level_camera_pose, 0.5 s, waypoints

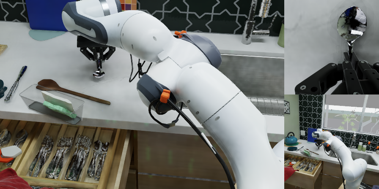R -162 726 1139, -1 100 8, -100 -1 -4, 9. Camera 1002, 0 61 80, 100 0 0
R459681535499600508400499496009

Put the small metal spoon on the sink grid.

R460675534499600507400499496000
